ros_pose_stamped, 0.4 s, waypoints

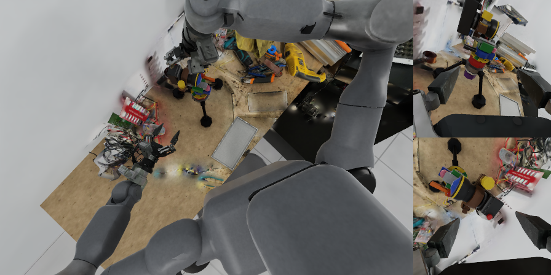R 516 36 389, 15 23 -96, -3 97 23, 88. L 355 172 249, 59 -79 -13, -68 -59 44, 87. Camera 172 95 1094, 11 -5 -99, -39 -92 0
right_pose: {position: {x: 0.5160, y: 0.0357, z: 0.3891}, orientation: {x: -0.004, y: 0.990, z: 0.117, w: 0.074}}
right_gripper: {position: 0.0877}
left_pose: {position: {x: 0.3549, y: 0.1715, z: 0.2488}, orientation: {x: 0.732, y: -0.176, z: 0.507, w: 0.419}}
left_gripper: {position: 0.0872}

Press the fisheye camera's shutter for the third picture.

right_pose: {position: {x: 0.5167, y: 0.0374, z: 0.3924}, orientation: {x: -0.003, y: 0.990, z: 0.120, w: 0.078}}
right_gripper: {position: 0.0882}
left_pose: {position: {x: 0.3548, y: 0.1715, z: 0.2487}, orientation: {x: 0.733, y: -0.176, z: 0.507, w: 0.419}}
left_gripper: {position: 0.0878}
